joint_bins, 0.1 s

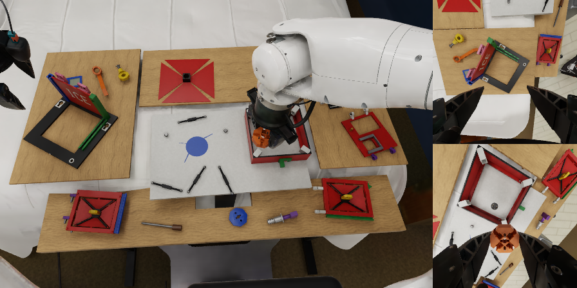R joints 48 -70 -51 -100 -127 -15 -60, 386 -88 165, 0 0 -100, -87 -49 0, 48. L joints -45 -56 82 -53 -59 -13 -80, 478 447 249, 0 0 -100, -100 -2 0, 83. Camera 89 34 735, 44 -2 -90, -4 -100 0

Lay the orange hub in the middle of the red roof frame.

122 129 123 137 133 118 130 8 128 128 128 128 128 128 128 255
